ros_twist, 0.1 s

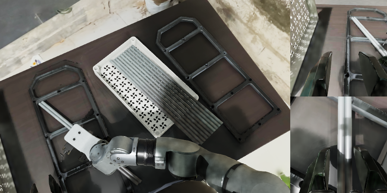R 305 108 15, 53 25 -81, 44 -90 1, 29. L 240 228 118, 92 3 -39, 4 -100 0, 36. Camera 126 14 729, 31 -16 -94, -46 -89 0

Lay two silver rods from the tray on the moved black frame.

right_twist: {linear: {x: 0.002, y: -0.032, z: 0.157}, angular: {x: 0.03, y: 0.02, z: 0.00}}
right_gripper: {position: 0.030}
left_twist: {linear: {x: 0.000, y: 0.000, z: 0.000}, angular: {x: 0.00, y: 0.00, z: 0.00}}
left_gripper: {position: 0.036}
